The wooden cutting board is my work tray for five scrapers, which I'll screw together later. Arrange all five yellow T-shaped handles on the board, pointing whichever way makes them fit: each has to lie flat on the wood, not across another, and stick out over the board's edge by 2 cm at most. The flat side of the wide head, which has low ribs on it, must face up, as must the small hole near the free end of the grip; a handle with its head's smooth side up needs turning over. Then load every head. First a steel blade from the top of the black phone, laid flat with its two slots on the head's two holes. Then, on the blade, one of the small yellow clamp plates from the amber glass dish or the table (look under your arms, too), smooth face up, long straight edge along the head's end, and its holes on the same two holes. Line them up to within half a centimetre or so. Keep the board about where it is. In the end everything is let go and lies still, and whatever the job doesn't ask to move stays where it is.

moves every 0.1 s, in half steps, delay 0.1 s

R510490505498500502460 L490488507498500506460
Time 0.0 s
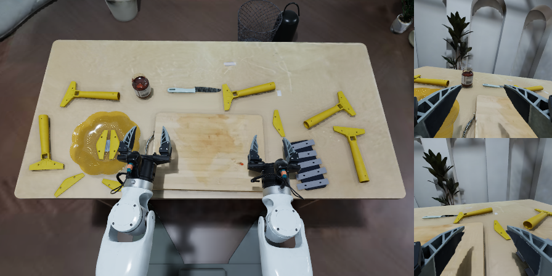C568 R551694327501515599600504498079e550666186 L462683332508506600598484493079e452666189

R519480511494502504460 L479476514495500510460
R533474518490504507473 L464470525491500521469
R539478519489506511492 L456478529488500529488
R544482521487508513500 L454482531488500533500
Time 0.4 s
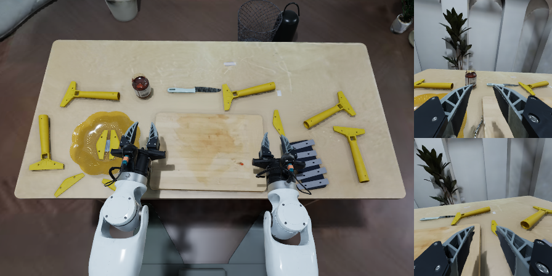C568 R554692329502520598600508497039e551666188 L459681334508512599599492493038e449666191

R544486523485508515500 L454486533488502535500
R544486525485510515500 L454490533486502533500
R544488523485512513500 L454492533486504533500
R544490523485512513500 L456494533486506533500
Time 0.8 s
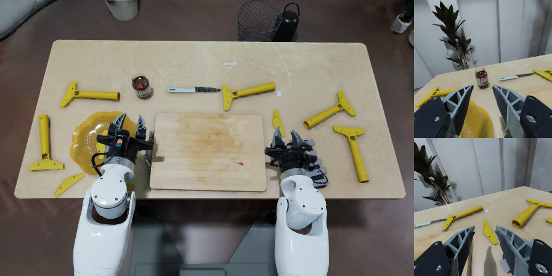C568 R563691333505534594598518488038e551668195 L448680341504526597598518491035e439667199

R546490523485512513500 L454498533486506533500
R546492525485512513500 L456500533484506533500
R544494525487512513500 L458502533484508533500
R546496523487514513500 L458502533484510533500
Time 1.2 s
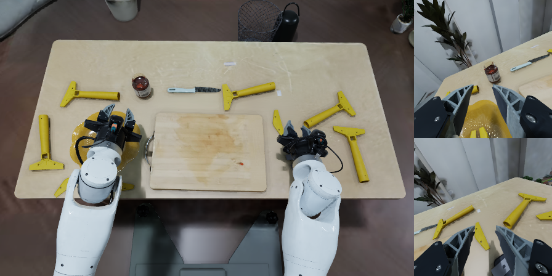C568 R571690337508546588594526478038e549669204 L439681347501538593591539484035e428665209

R546498523485516513500 L456506533482510531500
R544498523485516511500 L456508533482510531500
R542498525485514511500 L456508533484510531500
R542500523485516511500 L458510531482512531500
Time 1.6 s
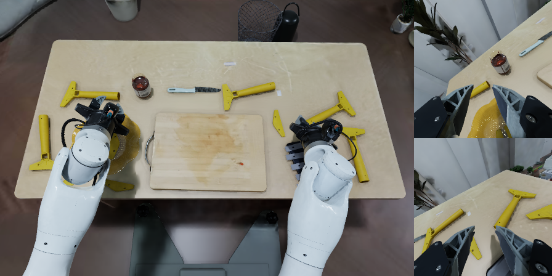C568 R580691341512557581589530465038e548668216 L430683353498549587578555471035e417659219

R544500523487516511500 L456510531482512531500
R540502523487516513500e506484560 L454510533482514531500
R544504523485518511500e510480561 L456512531482514529500
R542504521487518509500 L456512531482514529500
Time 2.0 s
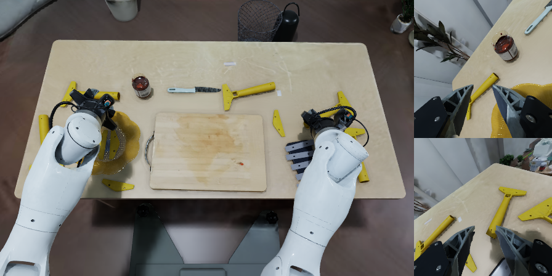C568 R588692345516567572581533452038e547665228 L422686359494560580562565456035e408651230

R536504522487518509500 L458514531480514529500
R529506518487518509500 L460514529480516527500
R525504516487518509500 L464514529482516527500
R523506512487518509500 L468514524480516527500
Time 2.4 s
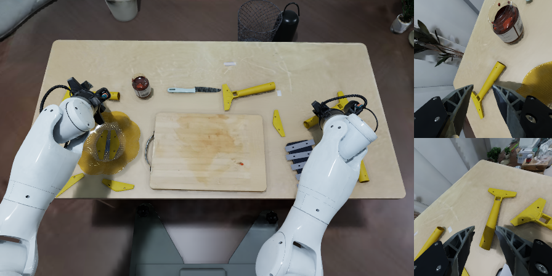C568 R596694348521575563572531438038e547660240 L414690364489569572542568440035e405643240

R519506513487518509500 L475514520480518525500
R515506511486518507500 L477508518480518523500
R513504511488518507500e507472538 L479510514480518523500
R507502508494512504500e513486519 L491504511489510515500
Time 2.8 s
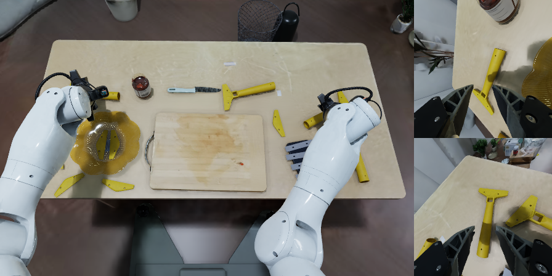C568 R599696350525582551562528426038e546653250 L409694367485577562521564426035e405637249

R510502505492512501500 L497506508489510513500
R508506503490514503500 L496512504483516515500
R504502506492510505500 L496506506487512513500
R504504504494510502500 L496506506487510513500
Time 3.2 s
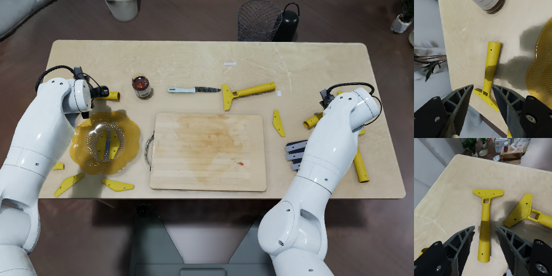C568 R601697351527586544554524419038e547650254 L407695368482581556507557418035e408633255

R506506504492514501500 L498510504483516513500
R502508504494510502500 L500510506487512511500
R498506504496506502500e516496505 L498508504493506509500
R502506500e516502499 L504506502496504502500
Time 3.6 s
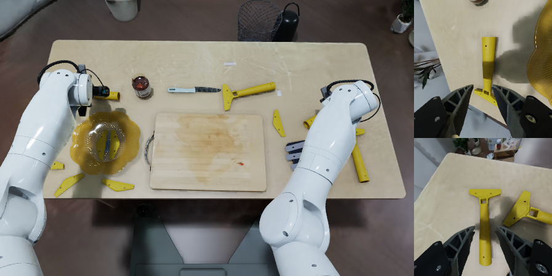C568 R602698352529588538547522415038e548646258 L406697369479584549496550413035e410631259

R504502498
hold
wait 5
R504516506500498500500 L502516498
R507532512500496500500 L506532498
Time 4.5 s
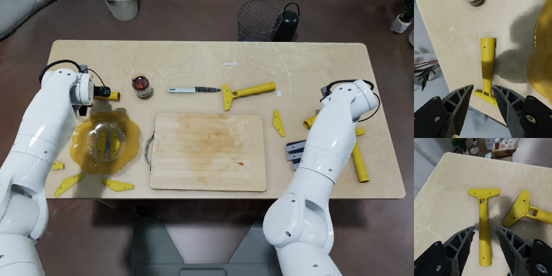C568 R602699352529588537547521414038e550646258 L406698369479585549495549413035e412631260

R511538511 L502538500
R509532513 L498534506
R507522514 L495526508
R507516512 L497518510
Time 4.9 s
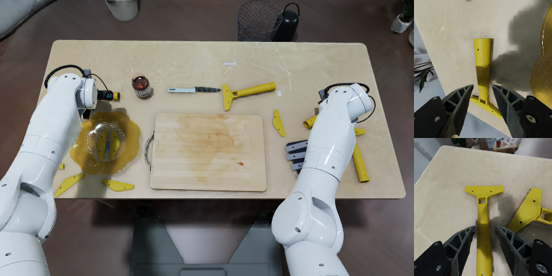C568 R604706354529588537548520415038e554646258 L407704370479585548495548413035e414633261

R507512510 L495514508
R505510508 L496512506
R503508508 L496508506
R504506506 L498506506
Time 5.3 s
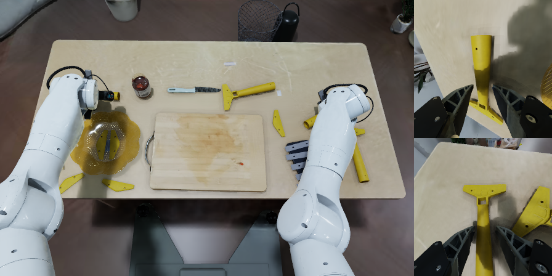C568 R605709355529588537548520415038e557644259 L406707371479585548495548413035e417633263

R504502504502498500492e512500497 L498504504500498502492
R502498504502498500492 L498502500500498502492
R502500500500500500484 L500502500500500500484
R502500500500500500484 L498500500500500500484
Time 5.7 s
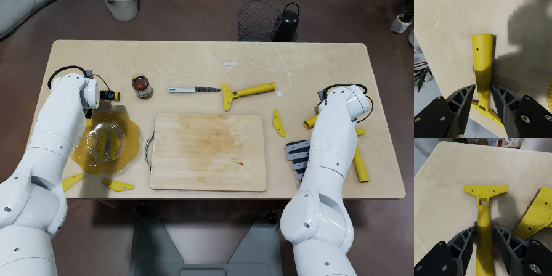C568 R605709356529588538549521415028e558644259 L406708372479585548495548413026e419633264

R502498502500500500484 L498500498500500500485
R502498502500500500485 L498500498500500500492
R500498502500500500492 L498500500500500500492
R500498502500500500492 L498500500500500500492
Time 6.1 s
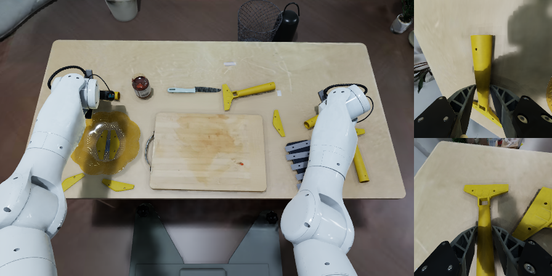C568 R605709356529588538549521415025e558644259 L406708372479585548495548413024e418633264

R500486500500500500492 L498488500
R500476500 L500476500
R498450502 L500448502
R498430500 L500424502
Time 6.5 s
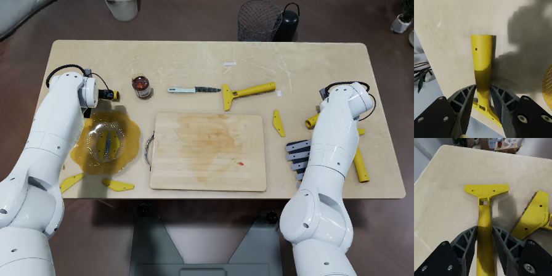C568 R605706356529588537549520415025e557644259 L406705371479585547495548412024e417632263

R500446506 L500444506
R500480504 L498476506
hold
hold
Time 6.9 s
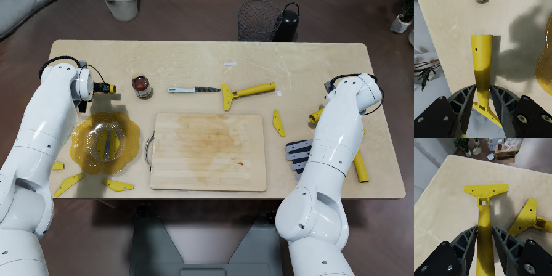C568 R605698356529588538549521415025e555643260 L406697372479585548495548413024e414630262

hold
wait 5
R487490491498496500490 L511490491498504500490
R473478480494490500490 L521480482496506500490
R462478475490480499490 L530480474494514500490
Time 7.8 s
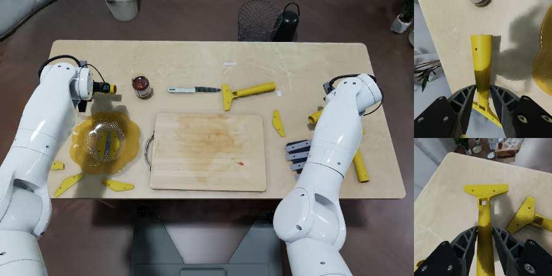C568 R603697354528589537551519416025e554644259 L407695371480586548494547412024e412630262

R460482471488472499490 L534486468492520501490
R458486467486468499490 L536492465492524503490
R465488464483466493490 L538494465490526503490
R461492463483462493490 L537496463490526501490
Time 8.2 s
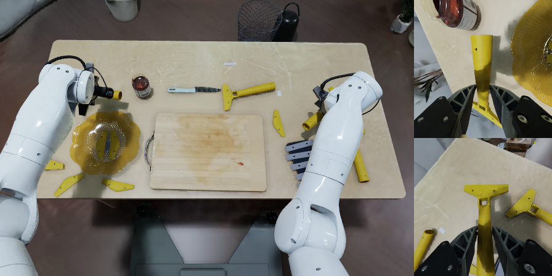C568 R594693349519592534566514426025e558648255 L414692365486588545481543412024e407629258

R457494461483460493490e617498460 L536494463492526501490
R461494463485462493490 L535498461492526501490
R465496460485462493490 L537498463492526501490
R465496460487462493490e585452486 L537500463494526500490
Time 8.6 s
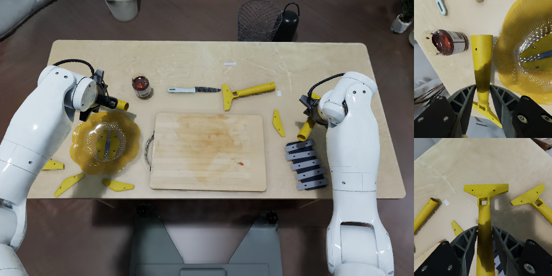C568 R584692341510595528583508445025e580647247 L422690357494591542464537415024e403628254

R460494467490464497490 L537500463494526498490
R460494469490464499490 L537502461494526498490
R458494467490464501490e536468495 L536500463494526500490
R462494467492464503490 L537500461494526500490
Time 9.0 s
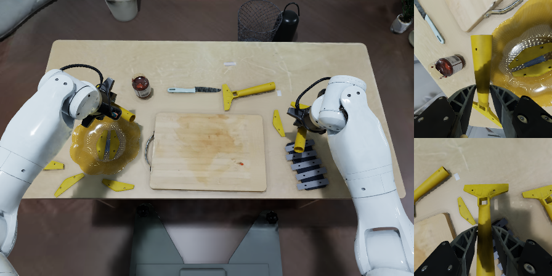C568 R574691333503598522595504469025e592639245 L430689350503592539449535421024e400627251

R460494469494464502490 L537500463496526498490
R456496467494464504490 L537502461496526498490
R460496467494462502490e555400512 L537504463496526498490
R464496466494462500490 L539504463498526496490
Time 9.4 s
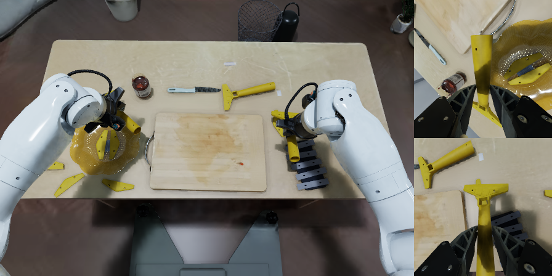C568 R564691326493598517600508495025e600629245 L438688343511593535435533432024e398626249

R468496468496464500490 L537504463498526496490
R466496468498464502490 L535504461498526498490
R466498466498464504490 L537504463500526496490
R463498464498464504490 L539506461500526496490
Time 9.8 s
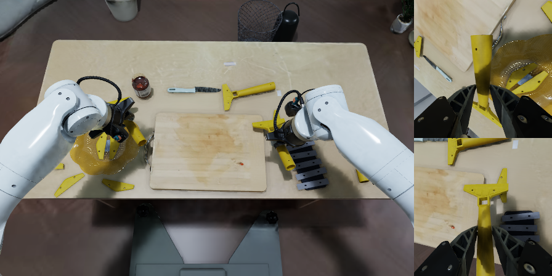C568 R555690319485598511597513521025e606611249 L446688336519593531424534445024e396625246

R466498466498464504490 L537506461500526496490
R462500467498464506490e495454512 L539506461500528496490
R460500467501464508490 L537506461502526496490
R458502467501464510490 L537508461502526496490
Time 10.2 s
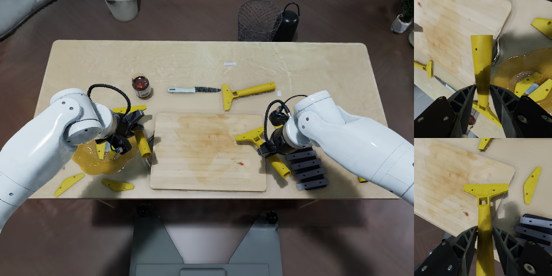C568 R546690312478597506587518546025e606602251 L454688329528592527416537461024e394625244

R455502463501466510490 L537510461502526496490
R457504465503466510490 L534510466502526494490
R456504467503464512490e489472513 L532510468502526494490
R462506471503466512490e487466517 L524510472504524496490
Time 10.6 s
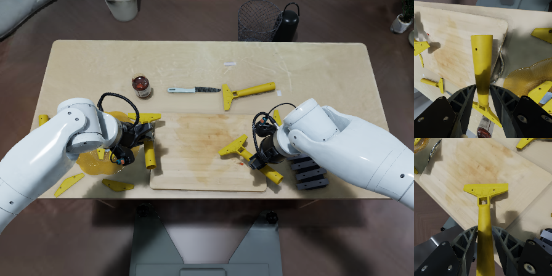C568 R536691305469595500571523567025e605601252 L461689322536590523411541479024e393625242

R474506478505466510490 L524510474504524494490
R487504487502480506490 L513508483502514496490
R489504489503480508490 L509508487502514496490
R483504489505474512490e491482509 L513506485506520496490
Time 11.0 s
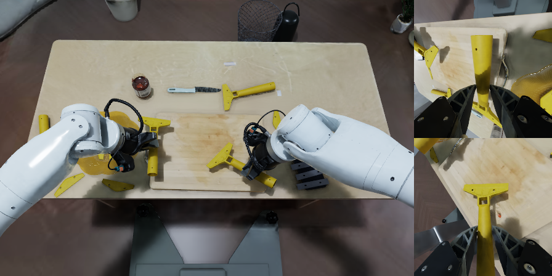C568 R531692301463593495553526580025e603597254 L465690318542588520411544493024e393625241

R491504491502482506490e491480511 L507506489504514498490
R496504494504480506490 L507506491502514496490e496488502
R492504495507476510490 L510506493504516494490e496488502
R496504494505482508490 L502508494504514498490
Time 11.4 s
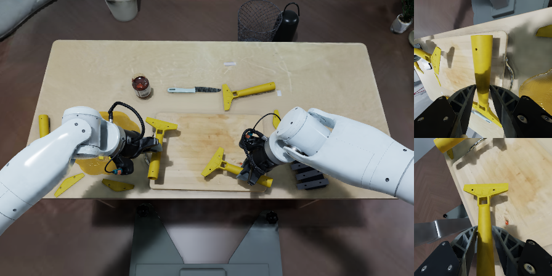C568 R528692298457590491537526589025e602595256 L468691316548586517412548505024e392625240

R496504494505482510490 L503508492504514496490
R494506494507478512490 L505510492504514496490
R498506496504484506490 L502508494502508498490
R500508496500490504490 L504506496502506498490e496486504
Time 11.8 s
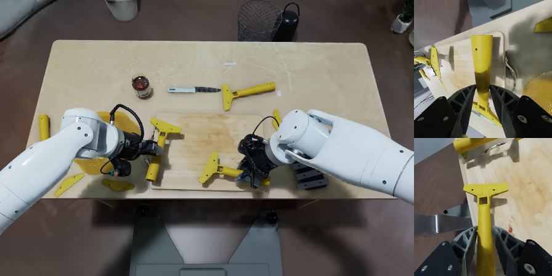C568 R526693297452587489522524594025e601595256 L468692315551585515414549516024e392624240

R498510496502492504490 L504508496502506496490e496484506
R502508496 L498508500
R502504498 L498506500
L500502500
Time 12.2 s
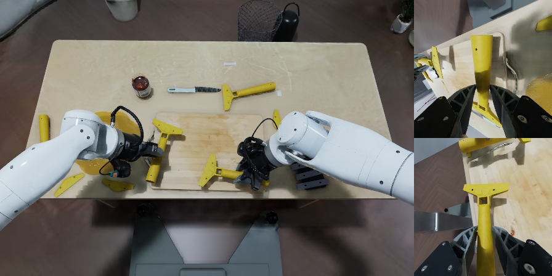C568 R525694297451586488518524596025e601596257 L469693314553584514416550519024e391622240

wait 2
R504520500 L500520500
R504538500 L500538500
R504542498 L502542496
R504534498 L504536496
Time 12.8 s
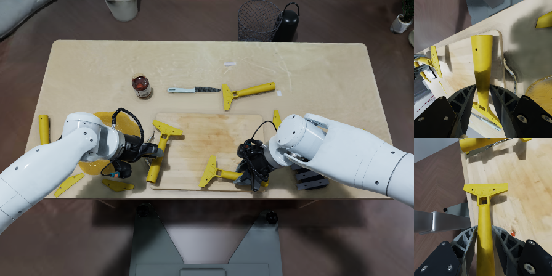C568 R526699297451586488518523596025e600597258 L469697315553584514416550519024e392624241

R502526500 L502526498e503496510
R502522500 L502522496e501492510
R500516500 L498514500
R502514500 L498512502
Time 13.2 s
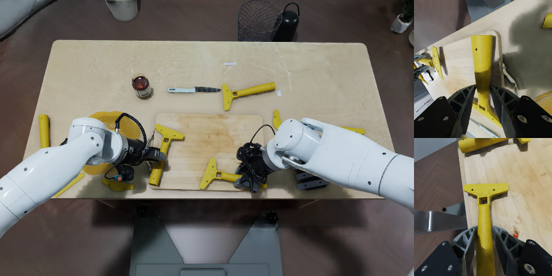C568 R526703297451586488518524596025e599600259 L469702314553583514416551519024e393624242

R500508500500500498514 L500506502500500500514
R502504500500500498514 L502504500500500500511
R500500500500500500510 L502502498500500500507
hold
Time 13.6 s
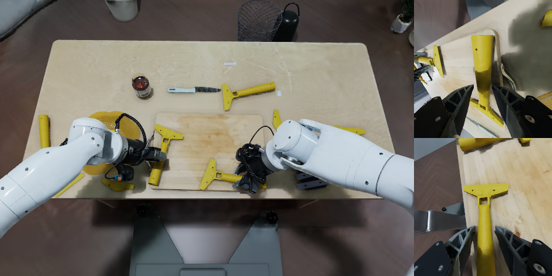C568 R526705297452587487518524596036e598601259 L469703314553583514416551519034e393624242

hold
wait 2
R508488503 L492490497
R516474505 L484478495
R516450505 L480452497
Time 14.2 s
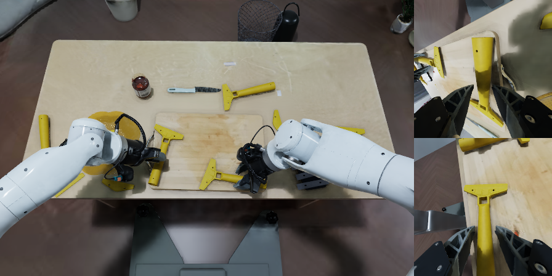C568 R527703297452587488518524595037e599600259 L468702313553584514416551519034e392623242

R512434503 L484430501e479458491
R504454504e517486483 L492450505e488468497
R500482502e509502491 L494482504
R496498498
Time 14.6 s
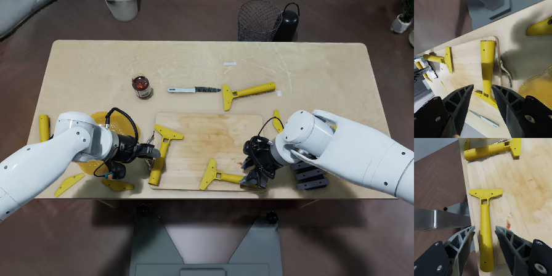C568 R529695298452587488518523596037e602596256 L466694313553584514416550519034e390618240

R498498498 L498496502
L500496504
L500496502
hold
